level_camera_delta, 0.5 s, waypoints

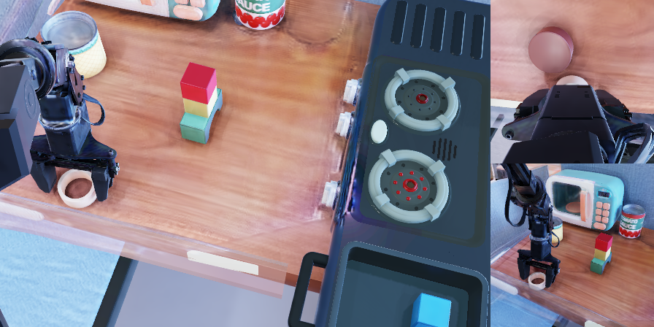R -184 589 306, -3 97 -24, 99 0 -15, 56. Camera 611, 0 87 49, 100 0 0

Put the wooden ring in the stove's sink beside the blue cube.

R505493505502500500444
